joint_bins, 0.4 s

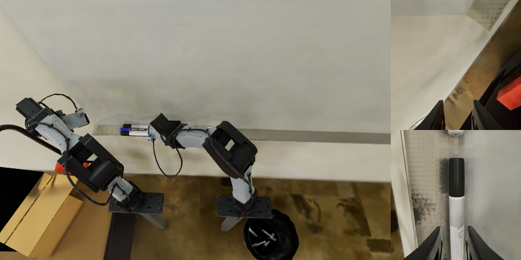R joints 53 106 60 -12 23 -47, 307 93 41, 60 16 -78, 79 1 61, 24. L joints 55 87 70 -44 12 112, 246 491 158, 45 26 -86, -74 -42 -52, 28. Camera -177 -42 965, 47 3 -88, 4 -100 -1

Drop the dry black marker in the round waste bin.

125 133 128 134 126 125 63 128 128 128 128 128 128 71
